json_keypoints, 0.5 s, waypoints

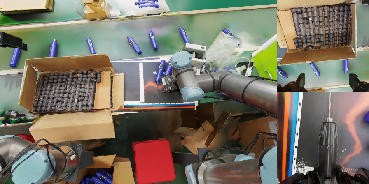R 408 -229 47, 6 -26 -96, 98 20 1, 37. L 378 441 412, 45 2 -89, 0 100 2, 87. Camera 70 8 758, 40 1 -92, 2 -100 0
{"right": {"points": [401.3, -198.3, 162.6, 380.5, -234.6, 46.6, 436.2, -223.6, 47.1]}, "left": {"points": [323.8, 439.3, 519.5, 377.6, 494.9, 413.3, 377.9, 387.9, 411.3]}}

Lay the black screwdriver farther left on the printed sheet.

{"right": {"points": [401.1, -146.7, 142.8, 368.6, -181.3, 27.1, 438.9, -175.8, 27.2]}}
